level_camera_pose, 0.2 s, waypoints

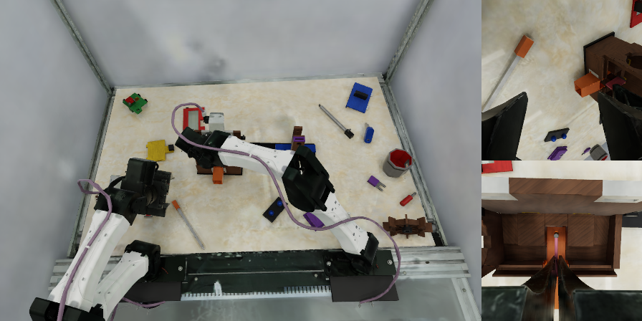R -112 870 537, 5 71 70, 100 -2 -5, 2. L -254 827 389, -7 84 54, 18 -53 83, 75. Camera 963, -3 86 51, 100 4 0
R472718384505571570600498495002 L437707347493584554518447583075

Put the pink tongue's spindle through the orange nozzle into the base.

R472718385506570571600499493000 L436707347493584554518447583075
